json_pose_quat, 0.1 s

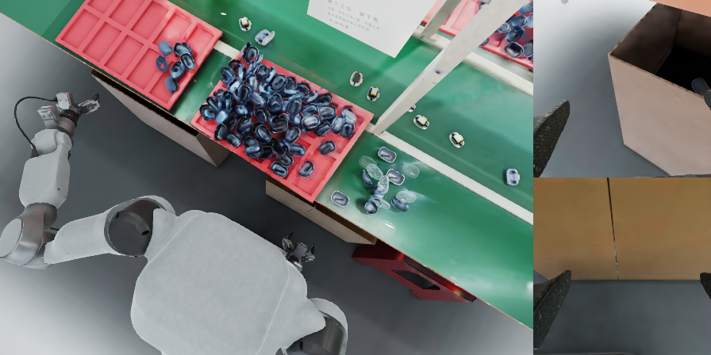R 183 -164 413, 70 0 -71, 0 -100 0, 100. L 202 841 660, 66 47 -59, 59 -81 0, 100. Camera 118 -21 1765, 15 9 -98, 52 -85 0
{"right": {"position": [0.183, -0.164, 0.413], "rotation": [0.001, 0.925, 0.000, 0.380], "gripper": 0.100}, "left": {"position": [0.202, 0.841, 0.660], "rotation": [0.138, -0.847, -0.275, -0.433], "gripper": 0.100}}

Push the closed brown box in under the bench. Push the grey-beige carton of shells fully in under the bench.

{"right": {"position": [0.183, -0.164, 0.412]}, "left": {"position": [0.200, 0.840, 0.666], "rotation": [0.140, -0.848, -0.275, -0.431]}}
